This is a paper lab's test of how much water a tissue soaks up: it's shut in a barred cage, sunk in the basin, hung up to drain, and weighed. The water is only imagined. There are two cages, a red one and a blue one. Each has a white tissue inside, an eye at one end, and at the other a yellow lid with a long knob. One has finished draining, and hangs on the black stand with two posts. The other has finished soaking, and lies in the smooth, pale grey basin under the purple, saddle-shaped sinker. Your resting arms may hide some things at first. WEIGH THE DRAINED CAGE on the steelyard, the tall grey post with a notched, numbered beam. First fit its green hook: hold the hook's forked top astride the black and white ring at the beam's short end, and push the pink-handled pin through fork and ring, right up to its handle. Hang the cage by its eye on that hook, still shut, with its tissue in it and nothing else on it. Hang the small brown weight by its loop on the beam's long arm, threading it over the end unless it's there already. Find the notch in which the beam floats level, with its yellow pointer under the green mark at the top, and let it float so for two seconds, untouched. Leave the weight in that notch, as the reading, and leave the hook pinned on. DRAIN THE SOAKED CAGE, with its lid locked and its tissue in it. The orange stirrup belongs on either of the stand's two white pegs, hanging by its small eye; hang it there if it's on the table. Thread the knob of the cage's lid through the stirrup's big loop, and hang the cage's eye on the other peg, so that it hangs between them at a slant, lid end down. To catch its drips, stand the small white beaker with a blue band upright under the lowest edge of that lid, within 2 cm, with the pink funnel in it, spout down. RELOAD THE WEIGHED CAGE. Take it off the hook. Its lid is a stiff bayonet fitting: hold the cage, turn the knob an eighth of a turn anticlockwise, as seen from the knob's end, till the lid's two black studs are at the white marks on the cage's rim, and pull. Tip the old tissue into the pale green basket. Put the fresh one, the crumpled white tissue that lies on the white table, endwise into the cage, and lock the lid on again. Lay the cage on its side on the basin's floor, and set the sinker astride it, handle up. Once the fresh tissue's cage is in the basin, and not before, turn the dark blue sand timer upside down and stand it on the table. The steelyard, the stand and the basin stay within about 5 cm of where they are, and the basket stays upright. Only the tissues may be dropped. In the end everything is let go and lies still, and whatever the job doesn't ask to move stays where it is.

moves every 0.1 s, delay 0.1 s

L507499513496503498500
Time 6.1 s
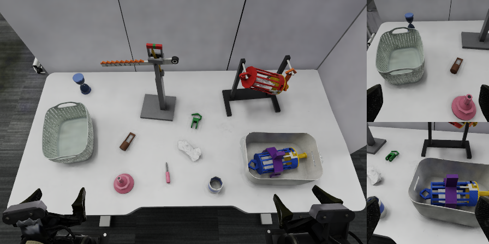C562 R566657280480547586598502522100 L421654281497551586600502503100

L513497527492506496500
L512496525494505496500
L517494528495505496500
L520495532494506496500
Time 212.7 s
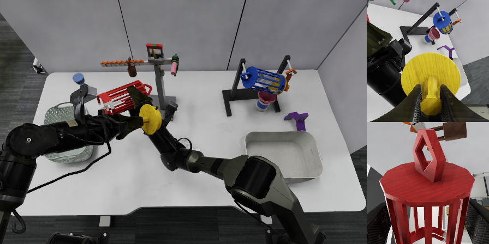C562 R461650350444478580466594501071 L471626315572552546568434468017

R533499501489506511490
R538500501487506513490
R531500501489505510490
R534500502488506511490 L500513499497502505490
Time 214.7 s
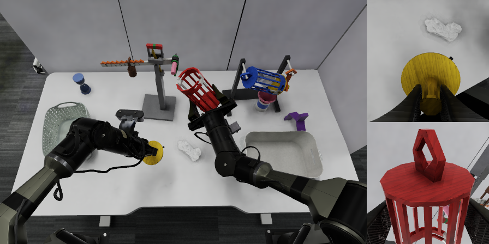C562 R513648349475513596417548472071 L470669311534593514590472466017

R529508499487504509490 L498534499494502514490
R529508498486504510490 L498535499494502514490
R530508498485504511490 L498537499493503515490
R524508497487503509490 L498532500494502513490
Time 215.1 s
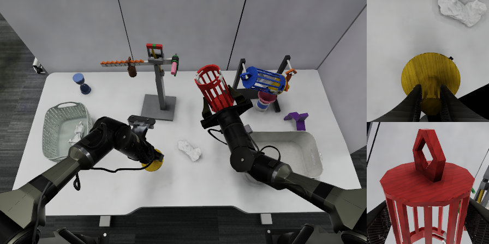C562 R524648349478523595410533471071 L470682309519598504592484463017

R517507496488502509490 L499532500495502512490
R511506494488501509490 L499530502496502511490
R507506494489501509490 L500529503497502510490
R504505496492500506490 L500519504499501507490
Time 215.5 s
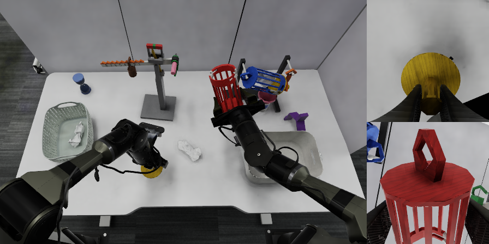C562 R530649347479532592406519472071 L469693308505600496591494460017

R500503498496499503490 L501515504500499504490
R498501499 L501513504
R497501500 L501513504
R497502500 L500513502
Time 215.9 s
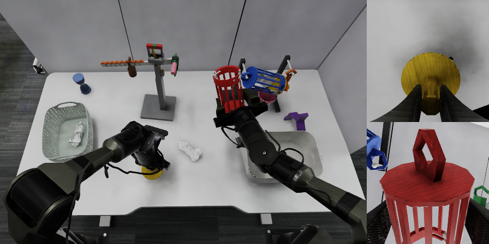C562 R531649347479534592405516473071 L470698309503600497591496460017

R497502500 L499512500
R497502500 L498511499
R498502500 L498511499
L498511499
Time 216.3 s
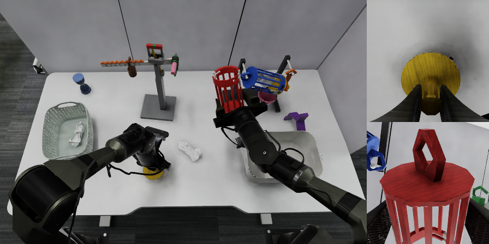C562 R530650347478535591406516471071 L470702309503600497592496460017

L498510499
L498507499
L498504499
L498503499
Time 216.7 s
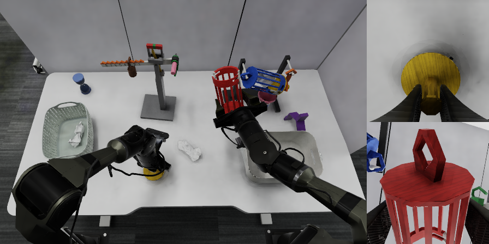C562 R530650347478535591406516471071 L470703309503600497592496460017

L498502499
L498502499
L498502499
L498502499
L498501499
L498501499
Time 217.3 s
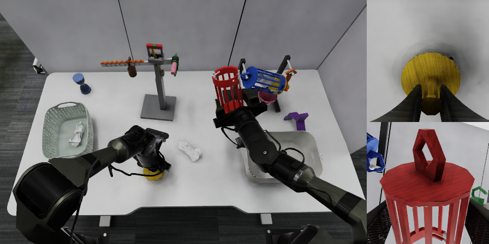C562 R530650347478535591406516471071 L470704309502600497592497461017

L499501499
hold
L499501499
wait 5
L499501499500500500521
L499501500500501500521
L499500500500500500516
L502498502
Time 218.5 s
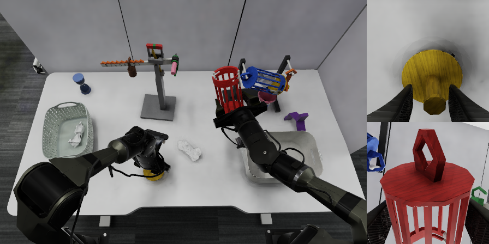C562 R530650347478535591406516471071 L469705308501600496592497461037

L502497502
L502497503
L502497502
L502483503
L502470503
L507462503501492499500
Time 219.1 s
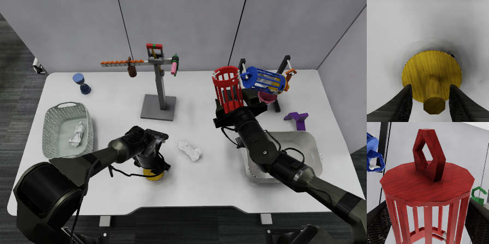C562 R530650347478535591406516471071 L470700309502600497592497461037

L510462501501484499500
L513469499501479498500
L514474499501477498500
L516480502501476498500
